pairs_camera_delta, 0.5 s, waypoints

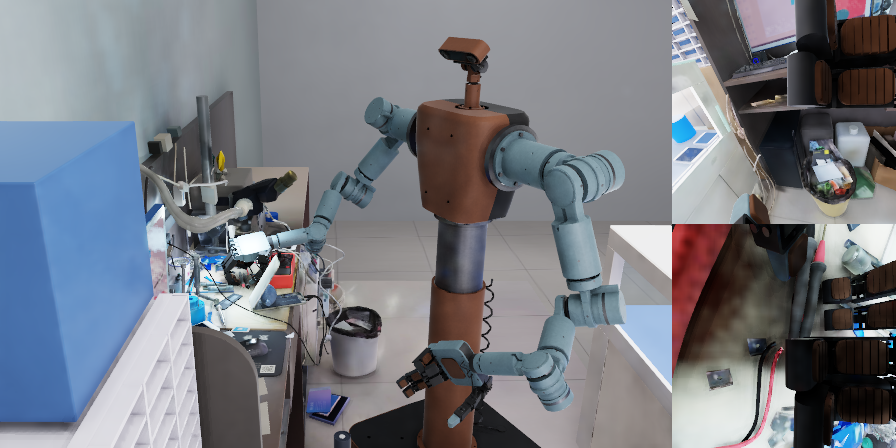R -290 180 1944, 1 92 40, 99 3 -10, 32, tips -72 -75 106, -76 -115 113, -55 -130 112, -14 -81 61, 5 -92 53. L 208 402 1386, -58 66 -47, -72 -15 68, 147, tips -81 47 121, -118 210 87, -92 222 82, -12 82 61, 8 92 53. Base. Camera 852, 0 -94 -34

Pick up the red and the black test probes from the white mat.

R: position x=+14 y=-51 z=-14 rotation rx=+0.1 ry=-0.3 rz=-0.1 grip=+2 ring ring_x=+0 ring_y=+0 ring_z=+0 little little_x=+0 little_y=+0 little_z=+0 | L: position x=+0 y=+0 z=+0 thumb thumb_x=+0 thumb_y=+0 thumb_z=+0 little little_x=+0 little_y=+0 little_z=+0 | base forward=+0 left=+0 turn_left=+0.1
